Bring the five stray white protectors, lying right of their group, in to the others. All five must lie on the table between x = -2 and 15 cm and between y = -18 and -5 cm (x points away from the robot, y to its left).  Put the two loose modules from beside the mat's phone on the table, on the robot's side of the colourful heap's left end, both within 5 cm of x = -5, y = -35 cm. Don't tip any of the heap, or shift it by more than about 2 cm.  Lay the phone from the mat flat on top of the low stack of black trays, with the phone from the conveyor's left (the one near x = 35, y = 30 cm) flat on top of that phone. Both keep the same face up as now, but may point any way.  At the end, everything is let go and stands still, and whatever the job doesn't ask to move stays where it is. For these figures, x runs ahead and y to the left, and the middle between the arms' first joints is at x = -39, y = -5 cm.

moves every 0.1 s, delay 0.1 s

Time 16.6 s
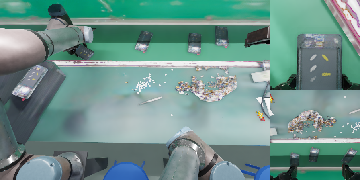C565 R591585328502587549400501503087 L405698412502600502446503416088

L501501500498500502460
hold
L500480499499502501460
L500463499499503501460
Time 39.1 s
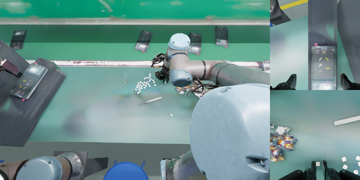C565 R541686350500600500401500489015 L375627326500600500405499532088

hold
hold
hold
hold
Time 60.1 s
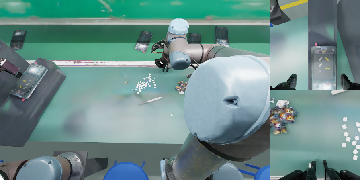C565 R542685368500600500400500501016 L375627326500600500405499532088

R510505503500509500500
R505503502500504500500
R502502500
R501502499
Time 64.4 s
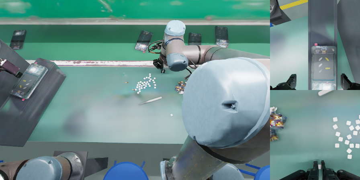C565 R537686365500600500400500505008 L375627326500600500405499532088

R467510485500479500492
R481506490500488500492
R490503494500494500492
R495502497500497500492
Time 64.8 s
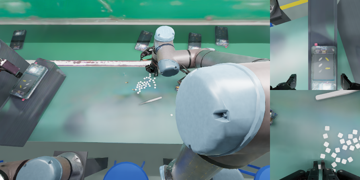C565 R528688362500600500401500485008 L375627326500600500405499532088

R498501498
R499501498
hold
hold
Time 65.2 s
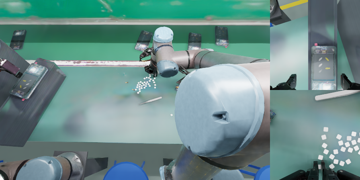C565 R527689361500600500401500483008 L375627326500600500405499532088

hold
hold
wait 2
R501499501500500500514
R501499501500500500508
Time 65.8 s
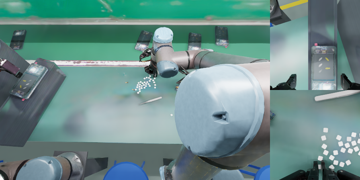C565 R527689361500600500401500483008 L375627326500600500405499532088

R500499501500500500508
R500499501500500500508
R503493492
R505488483
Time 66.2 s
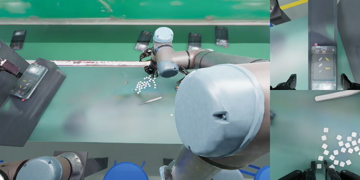C565 R527689361500600500401500483017 L375627326500600500405499532088

R505489483
R504492485
R503496490
R502498494
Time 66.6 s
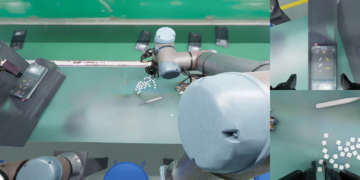C565 R528686358500600500401500483016 L375627326500600500405499532088

R501500497
hold
hold
R499501502
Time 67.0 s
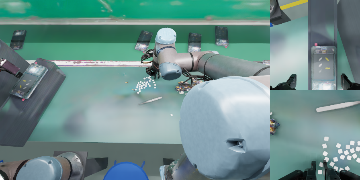C565 R528685356500600500401500483016 L375627326500600500405499532088

R499501502
R499501502
R499501502
hold
hold
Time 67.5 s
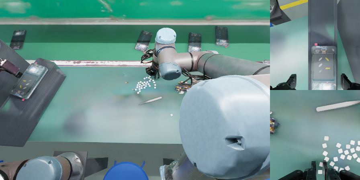C565 R528686357500600500401500483016 L375627326500600500405499532088

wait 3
R504498494500499500500
R512493478500496500500
R524489454500491500500
R535486426500487500500
R542487401500482500500
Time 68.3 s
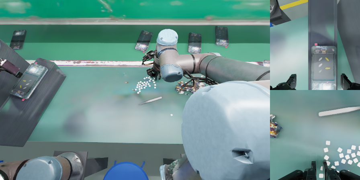C565 R530685352500600500402500480016 L375627326500600500405499532088

R544493383500479500500
R534497405500483500500
R530505401500483500500
R524512404500484500500
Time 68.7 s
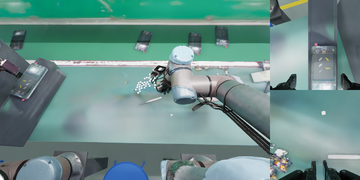C565 R540682328500600500406500465016 L375627326500600500405499532088

R520517408500484500500
R515517424500487500500
R509513447500491500500
R505509468500495500500
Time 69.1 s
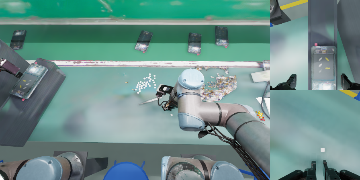C565 R545685307500600500411500454016 L375627326500600500405499532088

R503505483
R501503491
R501502495
R501501497
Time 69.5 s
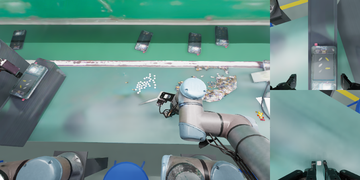C565 R546686302500600500413500451016 L375627326500600500405499532088

hold
hold
hold
hold
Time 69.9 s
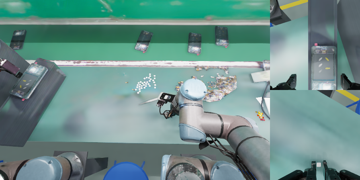C565 R546686301500600500413500451016 L375627326500600500405499532088

hold
R499503501
R499507501
R500508501
R500509501
R500508500
R500506500
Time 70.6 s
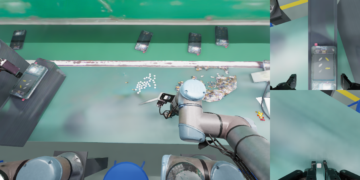C565 R546688301500600500413500451016 L375627326500600500405499532088

R500504500
R500502500
R500501500500499500484
R500501500500499500484
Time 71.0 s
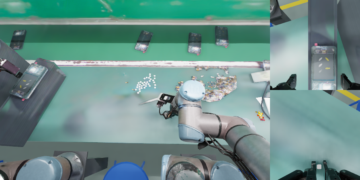C565 R546689301500600500413500451016 L375627326500600500405499532088

R500500500500500500484
hold
R491482514499500500492
R483462528499500500492
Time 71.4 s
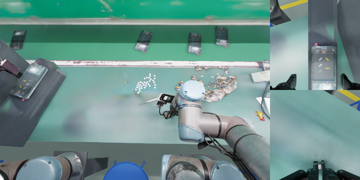C565 R546689301500600500413500451008 L375627326500600500405499532088

R483463529500500500492
R486469523
R491480514
R495489507
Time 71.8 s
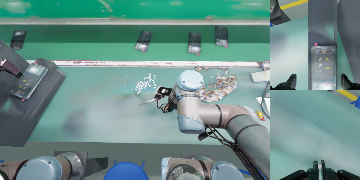C565 R543682307500600500413500451008 L375627326500600500405499532088

R498494504
R499497502
R499498501
hold
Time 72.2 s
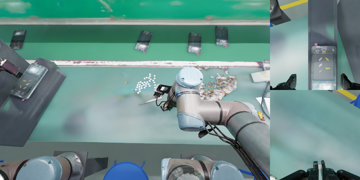C565 R542680308500600500413500451008 L375627326500600500405499532088

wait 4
R498501506500497500492
R491502523500489500492
R480506546500479500492
R468513568500469500492
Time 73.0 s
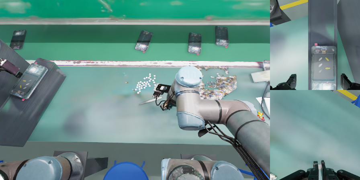C565 R541680310500600500415500448008 L375627326500600500405499532088

R457522581500463500492
R452529581500462500492
R457529568500468500492
R469523547500477500492
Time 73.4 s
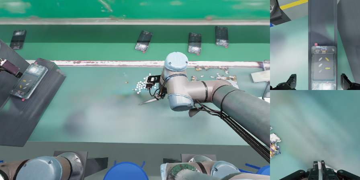C565 R533684327500600500432500427008 L375627326500600500405499532088

R480516528500486500492
R490509515500492500492
R495505507500496500492
R498502503
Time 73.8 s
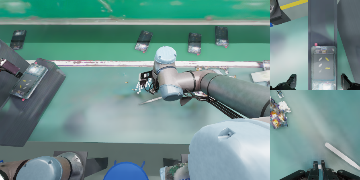C565 R527688336499600500444499417008 L375627326500600500405499532088

R499501502
hold
hold
hold
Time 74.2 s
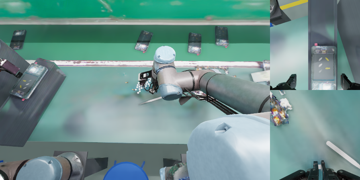C565 R526689337499600500445499416008 L375627326500600500405499532088

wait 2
R500500499500501500514
R500500499500501500508
R500499499500500500508
R500499499500500500508
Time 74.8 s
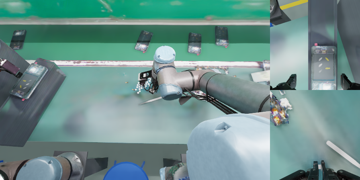C565 R526689337499600500445499417010 L375627326500600500405499532088

R491494500
R482488500
R482489501
R485491502
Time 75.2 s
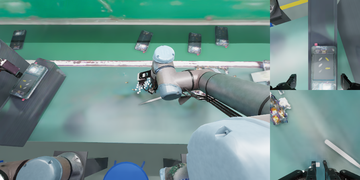C565 R525688336499600500445499417016 L375627326500600500405499532088

R491494501
R495497501
R498498501
R499499501
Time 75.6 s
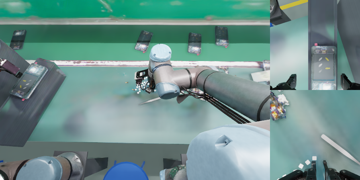C565 R522686337500600500445499417016 L375627326500600500405499532088

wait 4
R484500503500495500500
R446501506500485500500
R407503506500475500500
R396504503500472500500
R415504500500477499500
